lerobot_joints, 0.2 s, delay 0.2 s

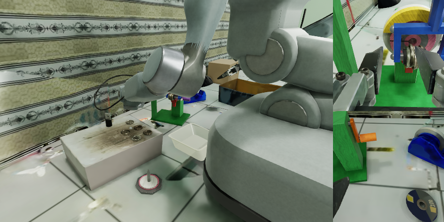R joints -119 55 44 114 30 -3 -11, 305 -326 241, 80 22 -56, 26 -96 0, 101. L joints 58 -64 -3 -72 -15 -15 50, 438 0 203, 34 -91 -23, -94 -35 0, 35. Camera -261 684 518, 64 -65 -40, -71 -70 0
{"right_j1.pos": -118.9, "right_j2.pos": 54.7, "right_j3.pos": 43.7, "right_j4.pos": 114.1, "right_j5.pos": 29.5, "right_j6.pos": -3.0, "right_j7.pos": -10.9, "right_grip.pos": 100, "left_j1.pos": 57.7, "left_j2.pos": -64.1, "left_j3.pos": -3.4, "left_j4.pos": -71.7, "left_j5.pos": -15.3, "left_j6.pos": -15.4, "left_j7.pos": 49.9, "left_grip.pos": 34}

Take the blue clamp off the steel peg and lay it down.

{"right_j1.pos": -118.9, "right_j2.pos": 54.7, "right_j3.pos": 43.7, "right_j4.pos": 114.1, "right_j5.pos": 29.5, "right_j6.pos": -3.0, "right_j7.pos": -10.9, "right_grip.pos": 100, "left_j1.pos": 53.7, "left_j2.pos": -69.5, "left_j3.pos": -0.6, "left_j4.pos": -66.6, "left_j5.pos": -12.1, "left_j6.pos": -14.7, "left_j7.pos": 47.6, "left_grip.pos": 27}
